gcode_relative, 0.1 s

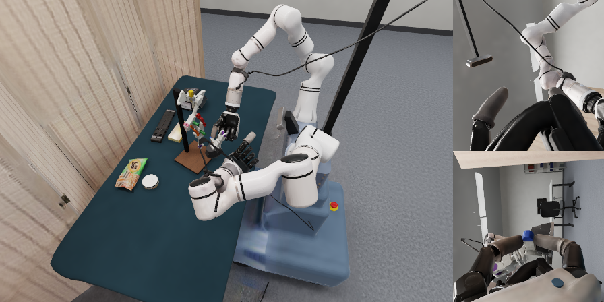R 338 177 365, 31 95 9, -3 11 -99, 13, tips 14 97 113, 4 114 148, -8 77 94, -25 82 78, -43 76 77. L 187 234 472, -6 -85 52, 11 -53 -84, 47, tips 23 89 125, 44 129 144, 34 76 79, 51 74 70, 61 81 51. Camera 133 785 1053, 15 -63 -76, -97 -24 0

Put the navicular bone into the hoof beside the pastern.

T1 G91 G1 X0.0 Y0.0 Z0.0 A0.0 B0.0 C0.0 S0.0
T2 G91 G1 X2.1 Y-0.8 Z-0.9 A0.2 B3.5 C2.0 S43.9
